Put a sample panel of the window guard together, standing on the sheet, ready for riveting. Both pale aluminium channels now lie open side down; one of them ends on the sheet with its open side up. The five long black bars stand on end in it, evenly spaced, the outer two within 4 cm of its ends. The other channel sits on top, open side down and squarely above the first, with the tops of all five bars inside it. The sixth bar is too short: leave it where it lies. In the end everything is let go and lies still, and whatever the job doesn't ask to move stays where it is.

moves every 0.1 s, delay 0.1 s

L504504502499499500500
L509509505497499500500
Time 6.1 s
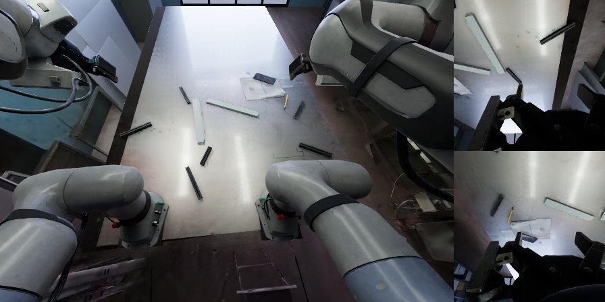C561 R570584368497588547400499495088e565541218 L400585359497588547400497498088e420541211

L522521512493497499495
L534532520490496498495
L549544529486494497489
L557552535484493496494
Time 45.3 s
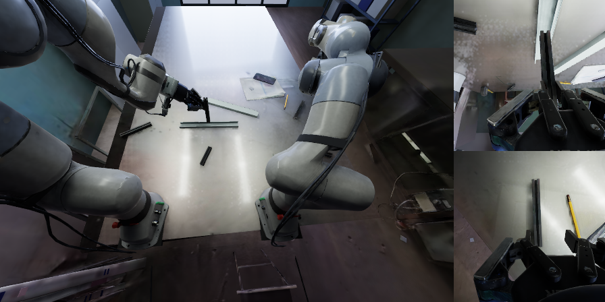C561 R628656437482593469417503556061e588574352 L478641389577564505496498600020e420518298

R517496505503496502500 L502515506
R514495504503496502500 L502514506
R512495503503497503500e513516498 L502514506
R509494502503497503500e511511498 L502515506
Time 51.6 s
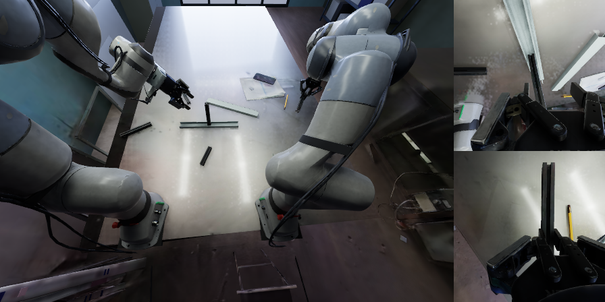C561 R621659432478595480410488541020e584553344 L457642396561580502518485597068e418519299

R422461463523475514490 L469504526516518531500
R423461463524475514490 L470503527516518530500
R426461465525475514490 L471502527517518530500
R429461467526475514490 L472502529517518530500
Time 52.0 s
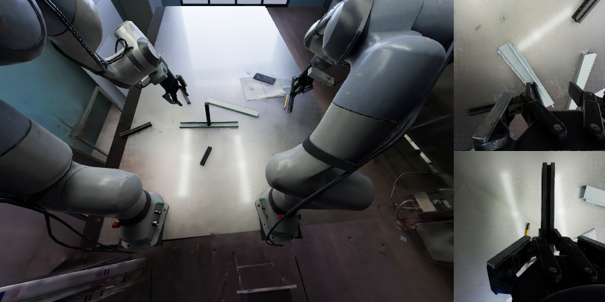C561 R597648424465594496407466511020e577533327 L446644403535593506543479588066e419519299

R432460469526475513490 L474503530517519530500
R434462472526475513490 L482509536517519529500
R434463474526475512490 L489515541518519528500
R434469476527475512490 L501523551518519528500
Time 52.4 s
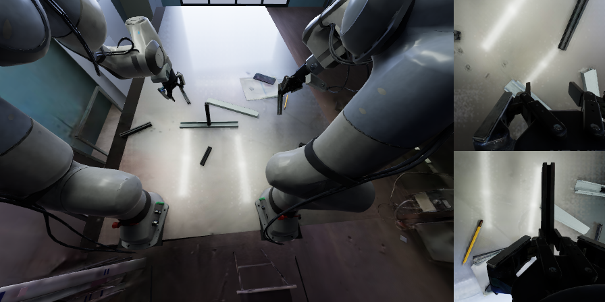C561 R572637414447584510417452471020e571521310 L436645413504598519569483570066e421520302

R434475478527475512490 L511529559518519527500
R435484478527475513490 L518530562516518525500
R434489478526475513490 L521529563515517522500
R433492479526474513490 L519522552513514517500
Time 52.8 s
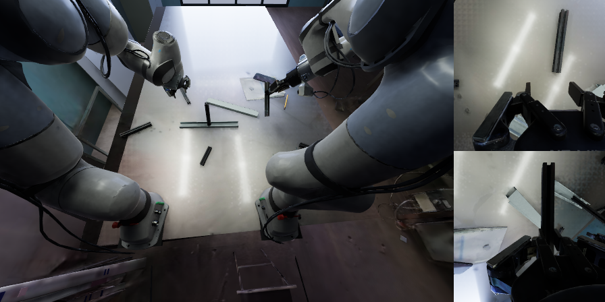C561 R551633406432572516436454438020e566517301 L437653426483592534584495554066e425525312

R431493480525474514490 L516515542511511512500
R430492482526474514490 L512506528508507507500
R429491483526474514490 L509499518506504504500
R428491484526474514490 L508495512505503502500
